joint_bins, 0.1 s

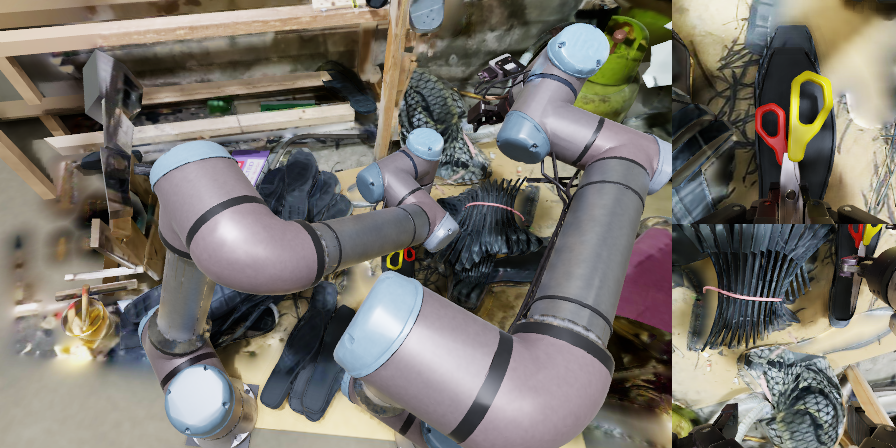R joints 63 -95 96 -112 -79 -25, 568 -315 381, 42 0 -91, 0 100 0, 87. L joints 40 -66 95 -118 -94 -47, 475 -166 89, -7 -3 -100, 5 100 -3, 17. Camera -90 -10 1001, 53 3 -85, 8 -100 2

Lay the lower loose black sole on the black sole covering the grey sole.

128 128 128 128 128 128 255 128 130 129 125 128 128 0
